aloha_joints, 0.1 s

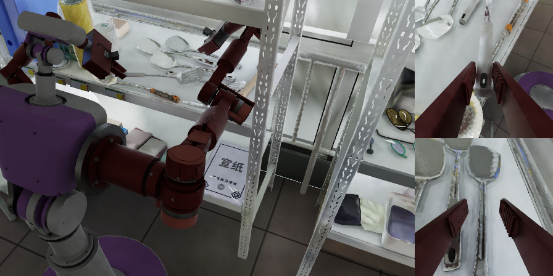R joints 3 97 110 -31 23 86 -90, 870 -75 54, 24 67 -70, 97 -12 21, 44. L joints -2 76 -42 -114 -59 101 -16, 549 113 75, 40 -43 -81, -86 -49 -15, 21. Base. Head 0 46. Camera -346 -618 867, 64 28 -71, 40 -92 0
[-0.032, 1.330, -0.727, -1.987, -1.033, 1.769, -0.281, 0.22, 0.059, 1.684, 1.915, -0.547, 0.398, 1.509, -1.570, 0.47, 0.000, 0.000, 0.000, 0.000, 0.798]

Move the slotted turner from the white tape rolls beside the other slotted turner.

[-0.033, 1.378, -0.750, -1.837, -1.091, 1.725, -0.109, 0.00, 0.059, 1.684, 1.915, -0.547, 0.398, 1.509, -1.570, 0.48, 0.000, 0.000, 0.000, 0.000, 0.796]
